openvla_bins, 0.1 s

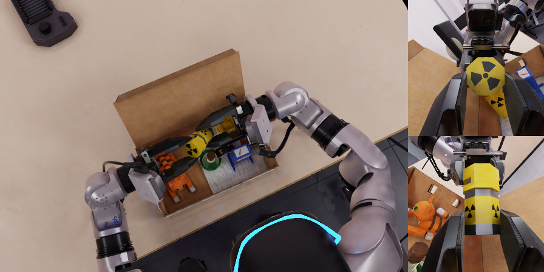R 2 0 806, -91 41 -6, -36 -85 -39, 30. L -25 23 781, 90 -43 5, 37 83 42, 33. Camera 918, 0 -22 -98

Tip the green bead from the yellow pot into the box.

129 127 128 128 128 129 0 127 128 129 127 127 128 0
